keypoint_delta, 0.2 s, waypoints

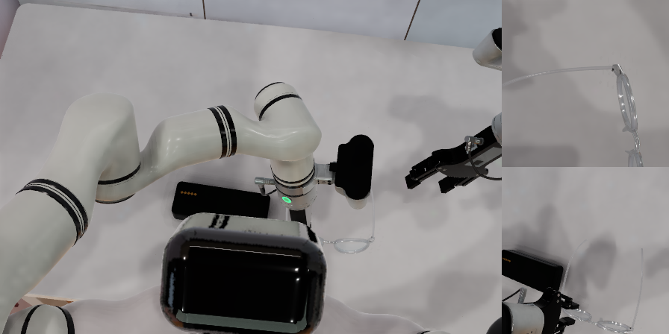R 255 809 348, -45 89 -8, 88 46 9, 56. L 87 965 323, 13 98 -11, -16 -9 -98, 22. Camera 1017, 0 91 42, 100 0 0

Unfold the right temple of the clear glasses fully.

R500500500496498500504502500 L499490501500499494502500503
